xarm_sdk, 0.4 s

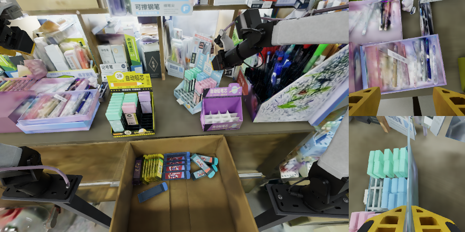R 450 -160 170, 51 51 -70, 55 -81 -19, 3. L 270 448 308, 48 1 -88, 1 -100 -1, 51. Camera -149 -28 492, 69 5 -72, 5 -100 -2
right.set_servo_cartesian([450.3, -159.6, 169.6, -164.8, -43.8, 23.7])
right.set_gripper_position(25)
left.set_servo_cartesian([270.5, 447.6, 308.0, -179.3, -28.9, 0.2])
left.set_gripper_position(463)

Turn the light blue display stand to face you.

right.set_servo_cartesian([442.4, -99.6, 177.5, -163.0, -44.9, 44.6])
right.set_gripper_position(9)
left.set_gripper_position(473)
